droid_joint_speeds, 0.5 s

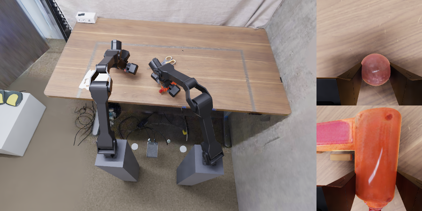R joints 36 127 99 -50 18 76, 409 -17 25, 33 -14 -93, -65 -75 -12, 45. L joints 3 128 98 -34 10 20, 529 246 23, 43 -16 -89, -34 -94 0, 33. Camera -194 10 908, 47 2 -88, 7 -100 2

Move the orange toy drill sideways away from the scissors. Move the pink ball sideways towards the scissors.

[0.00, -0.06, 0.14, -0.20, 0.00, 0.00, 1.00, 0.00, -0.07, 0.12, -0.19, 0.00, 0.00, 0.66]
